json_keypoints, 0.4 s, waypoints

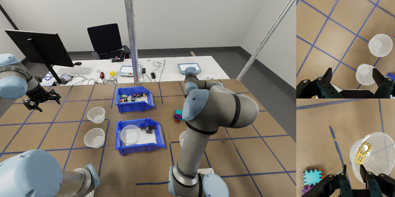R 599 -491 129, -9 -31 -95, -25 -91 32, 34. L 425 472 348, 4 2 -100, 52 -85 0, 90. Camera -48 -67 901, 67 -4 -74, -6 -100 0
{"right": {"points": [610.1, -453.6, 242.4, 605.8, -466.2, 120.0, 592.3, -515.7, 137.7]}, "left": {"points": [420.5, 469.3, 468.1, 454.3, 424.9, 348.5, 396.6, 518.6, 348.0]}}

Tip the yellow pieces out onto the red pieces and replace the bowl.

{"right": {"points": [602.5, -480.3, 165.0, 598.2, -493.2, 42.7, 584.8, -542.2, 60.2]}, "left": {"points": [420.4, 469.4, 468.4, 454.2, 425.0, 348.7, 396.6, 518.7, 348.3]}}
